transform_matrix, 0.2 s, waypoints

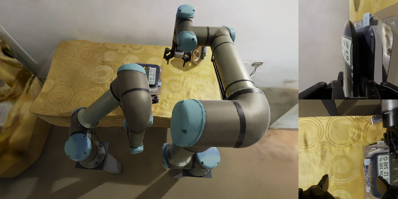R 490 -159 290, -1 0 -100, 8 100 0, 87. L 478 32 96, 98 12 -18, -18 1 -98, 34. Camera -145 -45 974, 49 3 -87, 6 -100 0
right matrix: -0.996 0.084 -0.012 0.490 0.084 0.996 -0.001 -0.159 0.012 -0.002 -1.000 0.290; gripper: 0.087
left matrix: 0.117 -0.183 0.976 0.478 -0.993 0.008 0.120 0.032 -0.030 -0.983 -0.181 0.096; gripper: 0.034

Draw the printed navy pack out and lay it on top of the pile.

right matrix: -0.996 0.084 -0.012 0.490 0.084 0.996 -0.002 -0.159 0.012 -0.003 -1.000 0.290
left matrix: 0.115 -0.192 0.975 0.476 -0.993 0.001 0.117 0.032 -0.023 -0.981 -0.191 0.093
